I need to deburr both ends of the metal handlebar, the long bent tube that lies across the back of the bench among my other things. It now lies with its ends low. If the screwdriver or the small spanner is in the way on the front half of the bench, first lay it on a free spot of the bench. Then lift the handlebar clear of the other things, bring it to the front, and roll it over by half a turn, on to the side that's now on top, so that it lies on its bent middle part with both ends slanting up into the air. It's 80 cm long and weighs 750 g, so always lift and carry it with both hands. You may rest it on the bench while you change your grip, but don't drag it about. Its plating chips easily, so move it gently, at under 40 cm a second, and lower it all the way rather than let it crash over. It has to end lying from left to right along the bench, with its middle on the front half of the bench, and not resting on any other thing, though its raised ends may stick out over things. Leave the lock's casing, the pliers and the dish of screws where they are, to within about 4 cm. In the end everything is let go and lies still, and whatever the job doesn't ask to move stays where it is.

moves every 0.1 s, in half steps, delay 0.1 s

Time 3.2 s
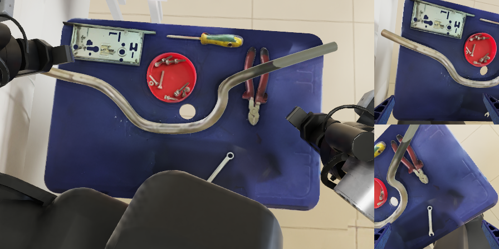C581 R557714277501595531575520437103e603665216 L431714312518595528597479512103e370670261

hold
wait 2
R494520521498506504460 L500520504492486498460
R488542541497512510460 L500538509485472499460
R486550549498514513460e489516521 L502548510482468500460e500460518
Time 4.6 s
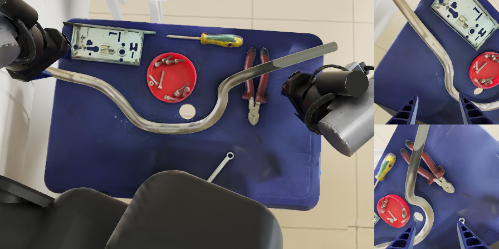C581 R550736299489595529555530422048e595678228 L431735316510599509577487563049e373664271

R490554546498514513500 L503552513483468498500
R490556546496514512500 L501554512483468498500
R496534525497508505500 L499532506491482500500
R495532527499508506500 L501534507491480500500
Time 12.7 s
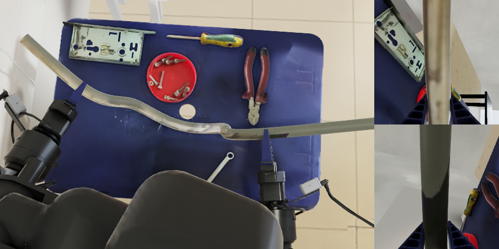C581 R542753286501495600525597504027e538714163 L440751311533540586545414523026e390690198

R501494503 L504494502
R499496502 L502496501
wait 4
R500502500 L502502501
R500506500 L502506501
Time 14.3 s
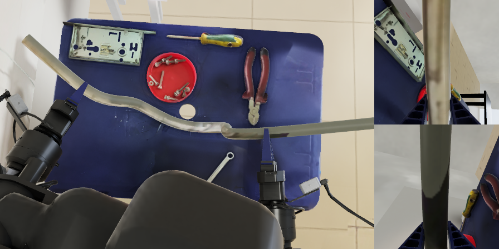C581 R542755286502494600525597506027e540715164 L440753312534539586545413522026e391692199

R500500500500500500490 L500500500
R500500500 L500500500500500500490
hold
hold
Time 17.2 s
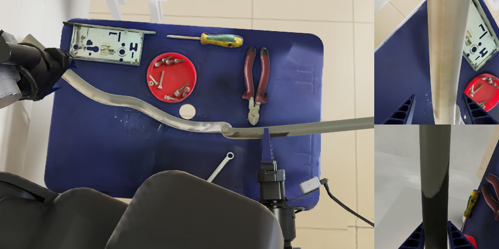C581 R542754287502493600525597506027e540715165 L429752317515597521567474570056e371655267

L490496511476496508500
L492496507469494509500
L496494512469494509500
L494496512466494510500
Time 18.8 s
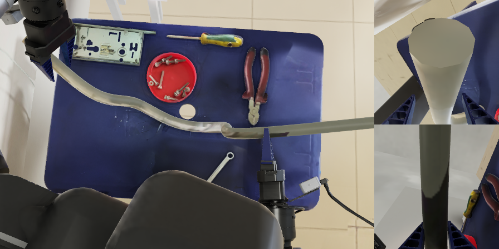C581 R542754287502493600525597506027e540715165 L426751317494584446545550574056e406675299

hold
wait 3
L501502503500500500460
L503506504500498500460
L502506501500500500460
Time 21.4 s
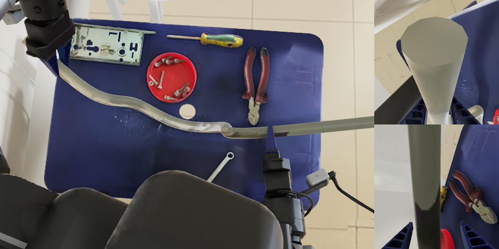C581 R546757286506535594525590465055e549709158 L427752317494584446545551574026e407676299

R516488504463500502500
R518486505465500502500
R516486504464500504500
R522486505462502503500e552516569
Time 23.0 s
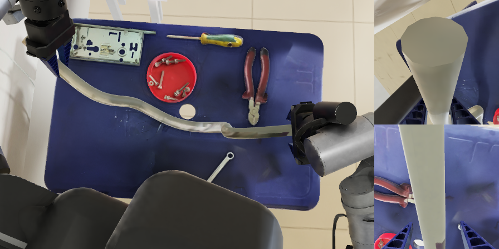C581 R555754285497598519509519402055e579706215 L427752317494584446545551574026e407676299

R504500497460510504500
R501500498462510505500
R508500497462510501500
R506500496462510501500e499436573
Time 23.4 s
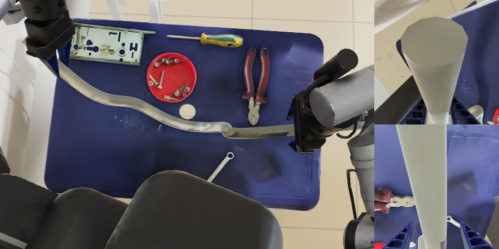C581 R554754284493599488502488401055e581694233 L427752317494584446545551574026e407676299

R508498497462510501500
R510498498461512498500
R504500497476506499500
R507500499492502498500
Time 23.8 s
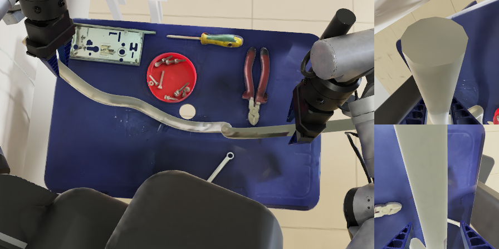C581 R555754284491593465495465407055e578685245 L427752317494584446545551574026e407676299

hold
hold
hold
hold
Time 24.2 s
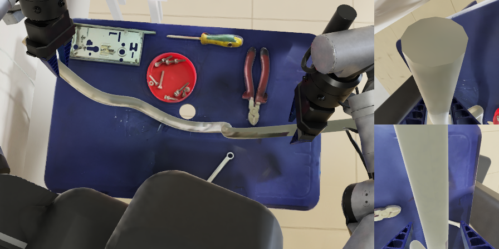C581 R555754284491593465495464407055e577684246 L427752317494584446545551574026e407676299

R500502500500498500460
R500504504500498500460
R500504504500500500460
R501502503500500500475e506490501
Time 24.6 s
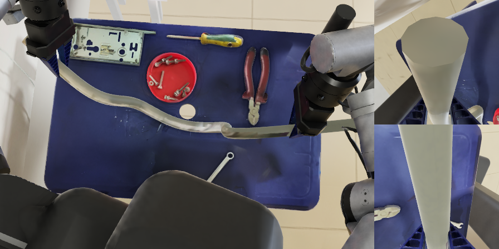C581 R555754284491593464496464407025e576684247 L427752317494584446545550574026e407676299

R501502503502500501475e506490501
R501502503503500499475
hold
hold
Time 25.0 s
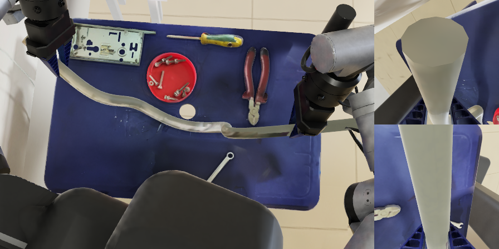C581 R555754284491593464497464407025e577683247 L427752317494584446545550574026e407676299

hold
hold
R500474500513502497490 L497474496513500497490
R499448497526502493490 L497450492525500495490
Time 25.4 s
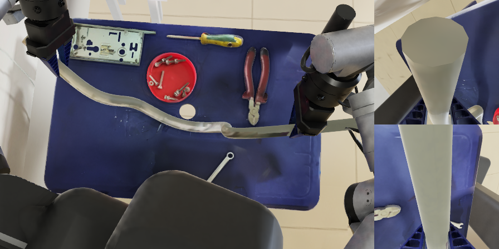C581 R556754284492594466496466406025e579683246 L427751317495585448545549575026e404674298

R496446495533498492490 L493448487532502494490
R496462494536496491490e563466442 L492464485533502492490e413420447
R496478491536496491490e560462443 L495480484534502490490e427416445
R497488489534496490490 L494494481535502493490
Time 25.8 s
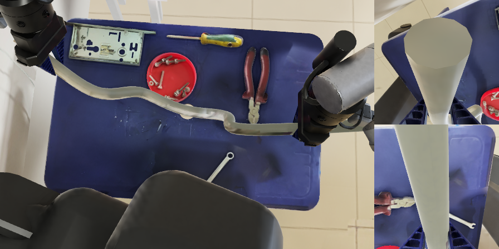C581 R556746284498599490493490401025e590680235 L427743317501595470546526585026e387661289

R496502487534496490490 L492506480534502495490
R495508488534496490490 L493510483533504492490
R495512488533496492490e526496439 L492516480533502492490
R494516486533496492490e523500438 L490520479534500495490
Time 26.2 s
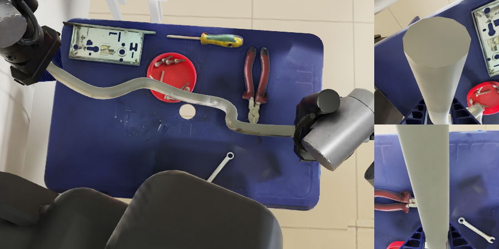C581 R556746283506598519494520402025e597679221 L427745315509600499547496588026e378643277

R494520481533498492490 L491524478532502494490
R492524480533498492490 L491526478533502492490
R495526475534498490490 L490530470533500492490
R498530468531498491490 L492534462530500493490
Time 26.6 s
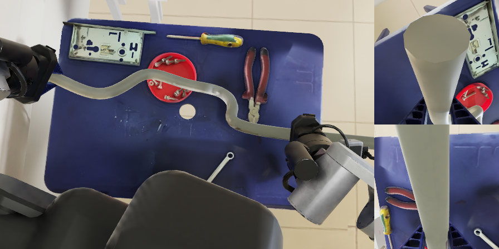C581 R555750282512590542497543410025e600681209 L426749313514596523546473585026e378632272

R503532450529498492490 L499538445531500491490
R512532437527500491490 L509540430537500490490
R515526445517500493490 L511532434532500490490e479548496
R519526445513502493490e486498417 L516532425537500490490e476570494
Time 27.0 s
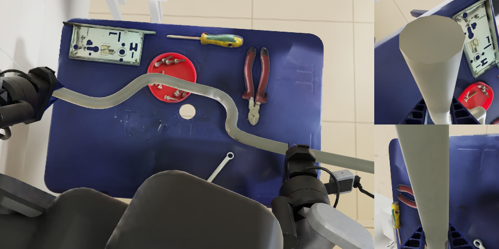C581 R555755274514578561500562421026e599684191 L426754307516592535546461580026e377634271

R527526442518502491490e480492407 L525530421540500487490e471596492
R527528442515504492490 L527526421534498486490e471600485
R527532442513502491490 L524528418532496485490e472616472
R522536439517502493490 L518534420526496489490e474622458
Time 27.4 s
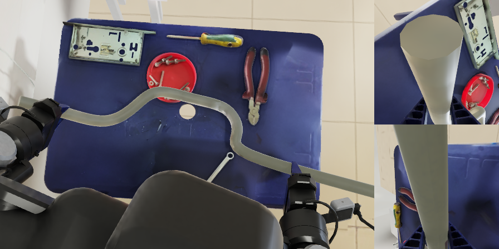C581 R559759264519566573504574432025e594683173 L430760294523580556543441568026e373651268

R511536443513500497490 L509534435516496495490
R506536449513500497490 L506534454515498497490
R506534458515500497490 L507532463518500496490
R505536460513500497490 L503532463515498497490
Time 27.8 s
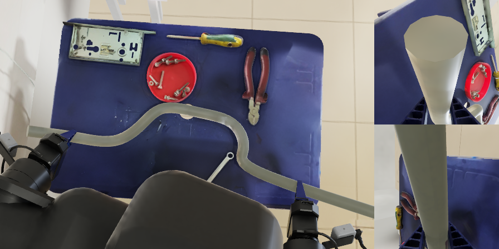C581 R562766254522556580506581442025e589683163 L432768283525572565540431560026e370669260

R504528471508500497490 L503524472513498497490
R501524480510500498490 L501522485513500497490
R499520488513500497490 L500518496513500497490
R500518491511500497490 L499516497513500497490
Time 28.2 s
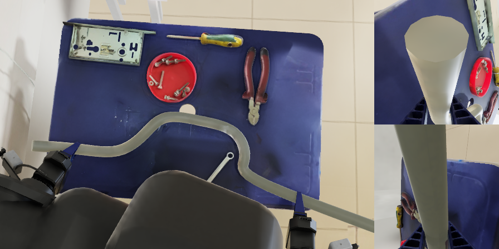C581 R562771249522549584508585448025e585686160 L433773279527565571538425555026e371680254

R500514496508500497490 L499512497511498497490
R500512496505500498490 L499510497510500498490
R499510497505500498490 L500506500510500498490
R501508498507500499490 L500506500510500498490
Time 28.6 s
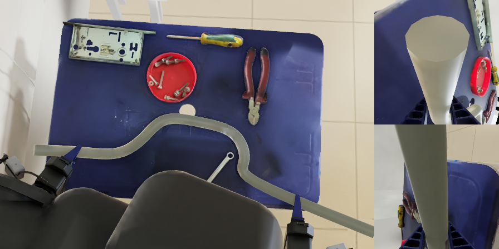C581 R562774248523545586509587452025e582689159 L433776278527561574537422551026e372684251

R501508498508500497490 L500506500507500499490
R501508498505500498490 L500506500507500499490
L499500502
L498496504
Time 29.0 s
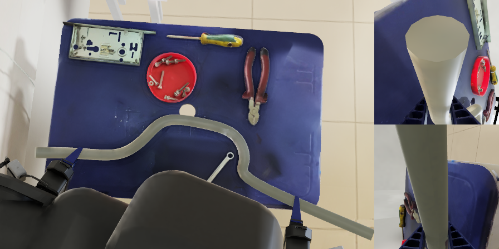C581 R563776248523541588510589455025e581691159 L433778277528558576536420548026e373687249

R499496502 L497494505
R499496502 L497494505
L498494504
L498494504
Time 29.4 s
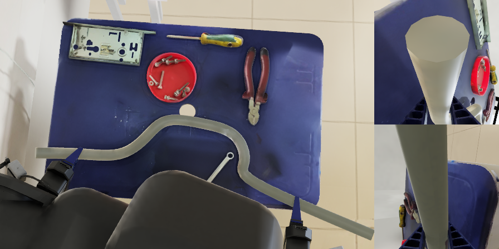C581 R562776248523541588511589456025e581692160 L433778277528558576536420548026e374687248

L498496504
L498498504
L499498502
hold
R500504500 L499502502
R500508500 L500506500
R502510501 L502510501
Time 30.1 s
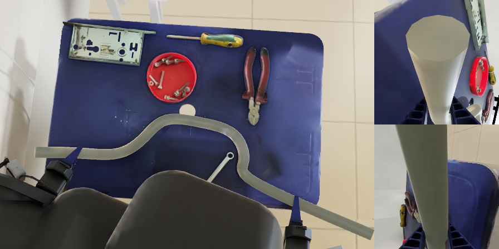C581 R562776248523541588510589456025e580692160 L432778277528557577536419547026e374688248

R503510499 L502510501
R503510499 L501510503
R501510498 L501510503
R502510501 L501510503
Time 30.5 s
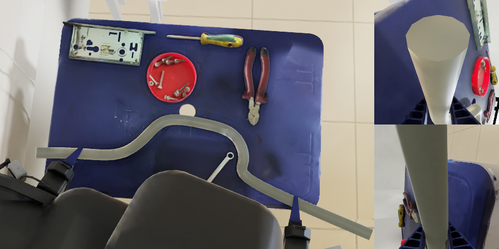C581 R562777248523541588510589456025e580693160 L433779278528557577536419546026e374689248

R501512498 L500512500
R501512498 L501512498
R502512496 L501512498
R502514496 L502514496
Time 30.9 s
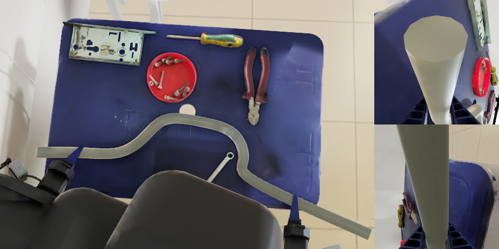C581 R562778249523540589510590457025e579694161 L433780278528556578536419546026e375690248

R500500500500500500490 L500500500500500500490
R500500500 L500500500
hold
hold
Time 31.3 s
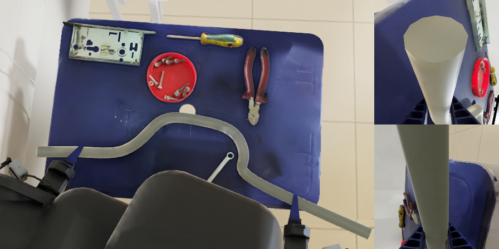C581 R562778249523540589510590457025e579694161 L433780278528556578536418545026e375690248

R500504500 L501504498
R500506500 L501506498
R500504500 L501506498
R501504498 L501504498
R501504498 L501504498
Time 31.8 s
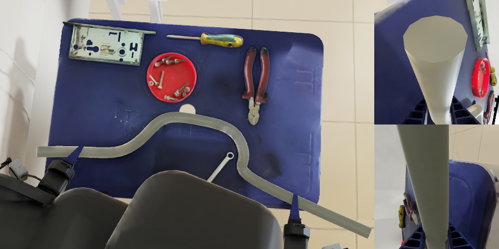C581 R562778249523540589510590457025e579695161 L433780278528556578536418545026e375690248

R501504498 L501504498
R501504498 L501504498
R499504497 L501504498
R499504497 L501504498
R499504497 L501504498
R501504498500500500527 L501504498500500500527
R501504498500500500527 L501504498500500500527
R499502497500500500522 L498502499500500500522
L497500501500500500505
hold
